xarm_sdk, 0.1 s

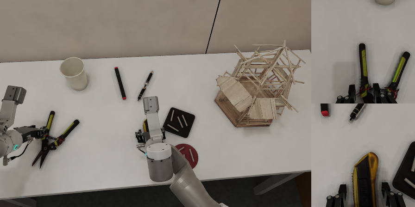R 536 39 20, 63 12 -76, 18 -98 0, 56. L 522 396 67, 57 -6 -82, -9 -100 0, 29. Camera 181 21 870, 48 0 -88, 1 -100 1
right.set_servo_cartesian([536.4, 39.2, 20.2, -179.6, -40.1, 10.3])
right.set_gripper_position(656)
left.set_servo_cartesian([521.8, 395.9, 67.4, 179.8, -34.9, -5.2])
left.set_gripper_position(337)

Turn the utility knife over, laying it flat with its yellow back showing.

right.set_servo_cartesian([540.6, 40.5, 14.9, -180.2, -40.1, 10.7])
right.set_gripper_position(183)
left.set_servo_cartesian([521.7, 395.7, 67.3, 179.8, -35.0, -5.2])
left.set_gripper_position(356)
